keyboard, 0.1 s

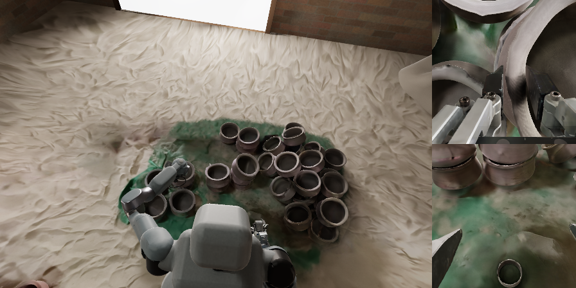R 248 1377 380, -6 58 81, 100 0 8, 101. L -266 1460 672, -22 97 12, 40 -3 92, 21. Camera 1626, 1 83 56, 100 -1 0

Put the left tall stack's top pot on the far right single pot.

L> z31
